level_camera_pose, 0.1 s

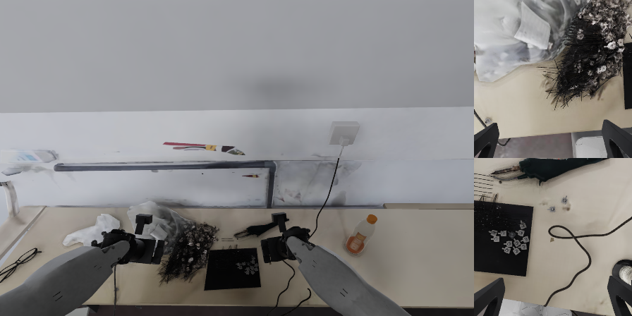R 138 744 387, -6 91 40, 99 0 15, 89. L -291 723 368, 4 91 40, 99 0 -10, 89. Base. Camera 926, 0 66 75, 100 1 0
R534686347494591540599500515089 L427681342504591540599500490089 B500500500

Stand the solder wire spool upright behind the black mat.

B510498500
